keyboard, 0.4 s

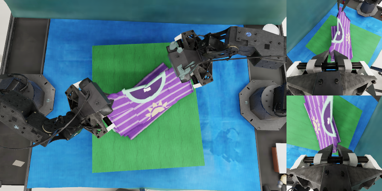R 118 578 224, -42 91 4, -38 -22 90, 12. L -86 573 122, 51 70 51, 60 13 -79, 11. Camera 816, 2 97 23, 100 -2 0

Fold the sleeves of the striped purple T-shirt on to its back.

R> d17 r87 s27 k7 e6 j13 x12 L> a5 r87 w5 i1 e13 l5 x11
